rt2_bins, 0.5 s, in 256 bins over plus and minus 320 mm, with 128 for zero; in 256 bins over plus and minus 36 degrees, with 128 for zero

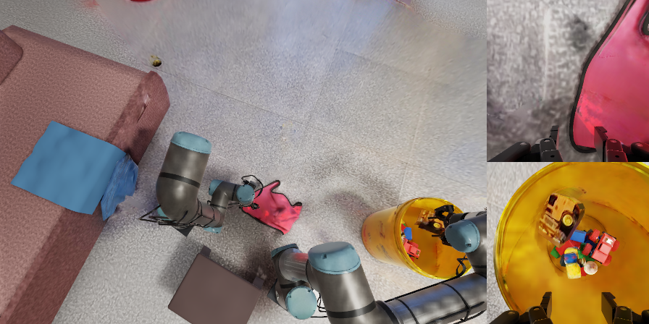R 500 -566 427, -1 0 -100, -82 -57 1, 59. L 224 91 57, 0 1 -100, 7 -100 0, 43. Camera 76 3 1386, 24 16 -96, 56 -83 0

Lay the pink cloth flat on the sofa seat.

0 128 128 128 128 128 128 81 128 128 128 128 128 128 129
